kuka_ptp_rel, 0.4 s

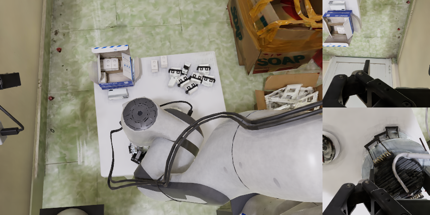R joints 22 0 33 -152 -3 153 -4, 238 47 77, 0 0 -100, -86 50 0, 69. L joints 3 -64 8 -161 3 126 5, 345 357 384, 48 0 -88, -1 100 -1, 88. Camera 72 19 952, 31 -2 -95, -7 -100 0

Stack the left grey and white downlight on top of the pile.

R: PTP_REL {A1 -0.32, A2 1.76, A3 -0.13, A4 -0.17, A5 -1.88, A6 1.65, A7 1.37}
R: GRIP(87.6)
